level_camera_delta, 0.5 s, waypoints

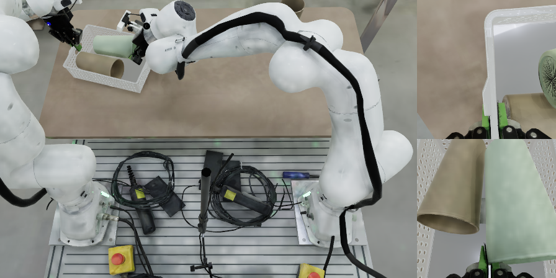R -291 926 776, -63 76 16, 25 0 97, 7. L -508 930 829, 14 99 -4, 95 -15 -27, 11. Camera 997, -2 90 43, 100 2 0

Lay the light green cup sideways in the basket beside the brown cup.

R478531507500500500493 L500500501500500500489
